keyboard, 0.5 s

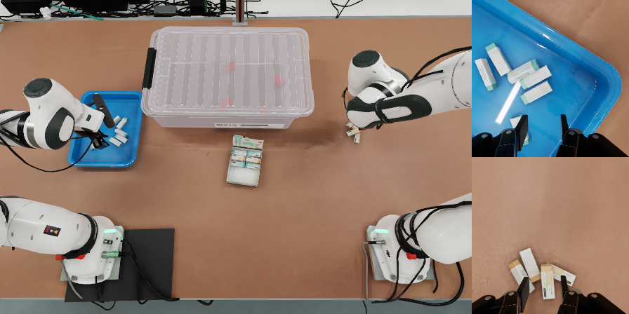R 463 968 492, 32 94 -9, 17 -15 -97, 42. L -499 950 417, 2 100 2, 51 1 -86, 42. Camera 1040, -1 94 35, 100 1 0

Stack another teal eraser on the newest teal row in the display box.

R> x1 L> a34 f6 w13 q7
